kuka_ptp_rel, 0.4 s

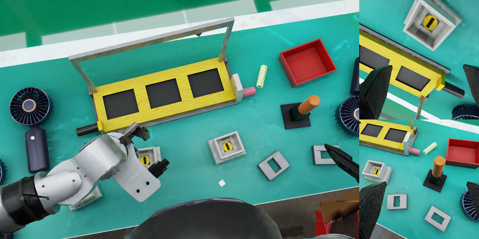R joints 27 -41 -70 -45 33 70 69, 161 -274 192, 72 34 -60, 38 -92 -6, 82. L joints -57 65 -61 -43 29 18 -80, 216 92 96, 23 -12 -97, -48 85 -22, 75. Camera 98 16 731, 24 -4 -97, -17 -99 0

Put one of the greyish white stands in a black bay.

L: PTP_REL {A1 -10.11, A2 -5.91, A3 -12.62, A4 1.47, A5 4.68, A6 -15.18, A7 -2.16}
L: GRIP(74.6)
